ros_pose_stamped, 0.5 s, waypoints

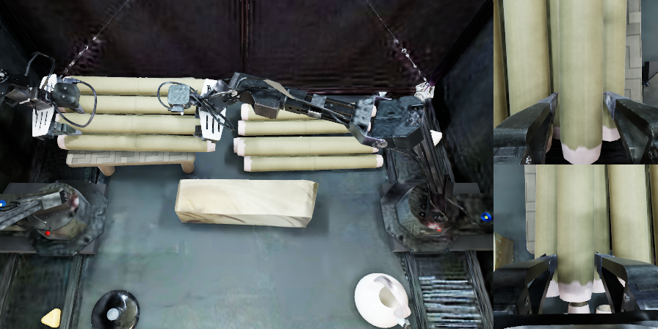R 199 123 168, 12 48 -87, 99 -2 13, 43. L 204 421 176, 13 -42 -90, -99 0 -15, 48. Camera -303 17 959, 44 -2 -90, -1 -100 2
right_pose: {position: {x: 0.1987, y: 0.1231, z: 0.1682}, orientation: {x: -0.679, y: -0.687, z: -0.224, w: 0.130}}
right_gripper: {position: 0.0425}
left_pose: {position: {x: 0.2044, y: 0.4213, z: 0.1757}, orientation: {x: 0.678, y: -0.699, z: 0.202, w: 0.100}}
left_gripper: {position: 0.0481}

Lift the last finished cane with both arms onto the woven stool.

right_pose: {position: {x: 0.2007, y: 0.1227, z: 0.1762}, orientation: {x: -0.679, y: -0.687, z: -0.225, w: 0.131}}
right_gripper: {position: 0.0575}
left_pose: {position: {x: 0.2007, y: 0.4213, z: 0.1846}, orientation: {x: 0.675, y: -0.703, z: 0.201, w: 0.101}}
left_gripper: {position: 0.0631}
